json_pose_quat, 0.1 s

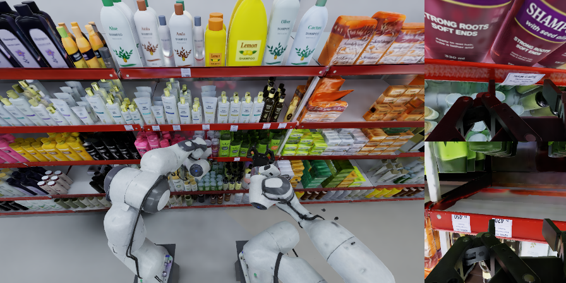R 446 -319 581, 96 -27 0, 27 96 0, 60. L 536 -38 303, 65 -21 -73, -3 -97 25, 61. Camera -129 -18 1276, 66 -4 -75, -4 -100 1
{"right": {"position": [0.446, -0.319, 0.581], "rotation": [0.701, 0.097, 0.700, -0.097], "gripper": 0.060}, "left": {"position": [0.536, -0.038, 0.303], "rotation": [0.123, 0.931, 0.030, 0.343], "gripper": 0.061}}

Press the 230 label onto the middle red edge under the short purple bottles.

{"left": {"position": [0.523, -0.036, 0.308], "rotation": [0.117, 0.930, 0.031, 0.348], "gripper": 0.060}}
